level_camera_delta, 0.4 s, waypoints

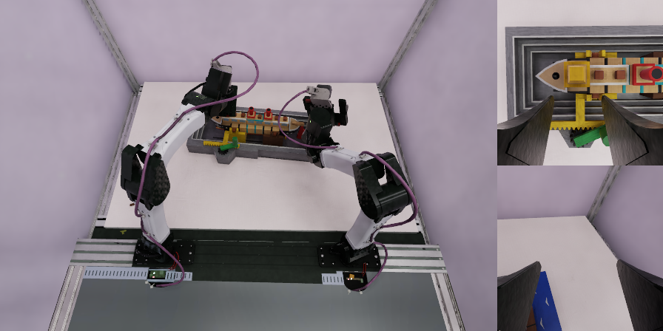R 283 721 632, 48 -3 87, 81 -36 -46, 85. L -101 737 638, 8 65 75, 99 2 -12, 53. Camera 935, -1 88 48, 100 2 0

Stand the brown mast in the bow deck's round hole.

R500500500500500500501 L498491495501499499501
